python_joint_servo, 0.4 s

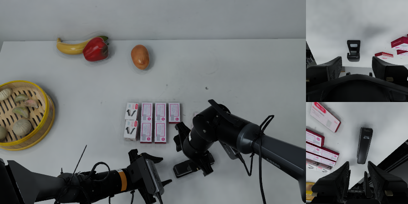R joints 44 96 -57 12 54 98, 188 -59 88, -9 17 -98, -87 -49 -1, 50. L joints -56 92 -15 15 -39 -4, 154 7 64, 31 -74 -59, 92 38 -1, 57. Camera 3 2 830, 43 4 -90, 3 -100 -3
right.servo_j([0.773, 1.676, -0.998, 0.209, 0.950, 1.702])
right.gripper.move(0.050)
left.servo_j([-0.970, 1.606, -0.268, 0.268, -0.681, -0.075])
left.gripper.move(0.057)

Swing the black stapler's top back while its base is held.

right.servo_j([0.763, 1.621, -0.940, 0.276, 0.929, 1.744])
right.gripper.move(0.051)
left.servo_j([-1.017, 1.719, -0.287, 0.181, -0.773, -0.022])
left.gripper.move(0.056)
